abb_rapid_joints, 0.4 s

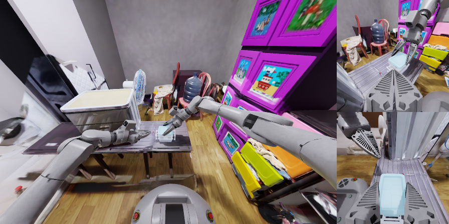R joints 10 -30 -71 -69 26 -21 59, 574 62 106, 0 69 -73, 100 0 0, 92. L joints 68 40 -11 -126 -23 42 -39, 513 169 140, 61 -60 -53, -70 -71 0, 0. Base. Camera 46 27 658, 81 0 -58, 0 -100 -1
T_ROB_R: MoveAbsJ [10.5,-30.2,-70.8,-69.4,26.2,-20.8,59.3], vmax, fine, tool0;
T_ROB_R: g_MoveTo 91.8;
T_ROB_L: MoveAbsJ [67.9,39.9,-10.8,-125.8,-22.6,42.5,-39.3], vmax, fine, tool0;
T_ROB_L: g_MoveTo 0.0;
Set_base [0.0,0.0,0.0];

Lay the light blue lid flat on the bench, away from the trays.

T_ROB_R: MoveAbsJ [10.3,-30.9,-69.9,-71.6,27.3,-23.5,57.0], vmax, fine, tool0;
T_ROB_R: g_MoveTo 78.4;
